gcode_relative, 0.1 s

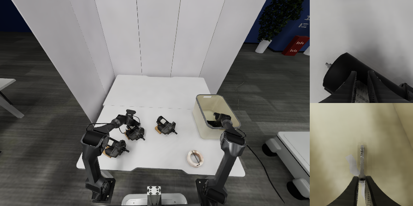R 471 -485 55, 26 -11 -96, -36 -93 1, 7. L 445 205 96, 47 -11 -87, -22 -97 0, 13. Camera -99 9 913, 69 3 -72, 5 -100 2

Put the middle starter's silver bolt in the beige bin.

T1 G91 G1 X-0.1 Y0.0 Z-0.4 A0.0 B0.0 C0.0 S0.0
T2 G91 G1 X-0.7 Y0.6 Z3.2 A0.0 B0.0 C0.0 S12.4
